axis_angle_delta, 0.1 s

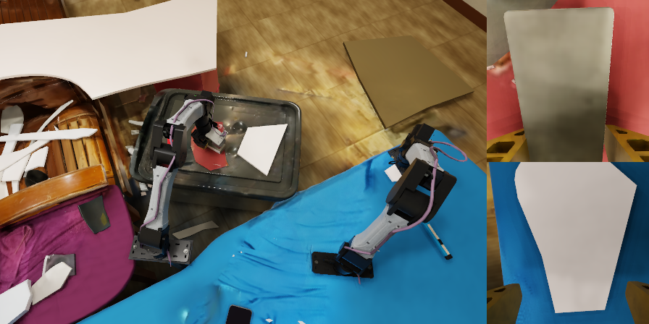R 374 -559 107, 22 -39 -89, -91 -40 -5, 75. L 468 216 25, -5 -9 -100, -88 47 0, 46. Camera -141 21 1029, 46 3 -89, 8 -100 1

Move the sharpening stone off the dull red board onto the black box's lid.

right position: 0.0 0.0 0.0; gripper: 7.5
left position: -0.1 0.1 1.8; rotation: -0.22 -0.97 0.14 1.6; gripper: 0.1
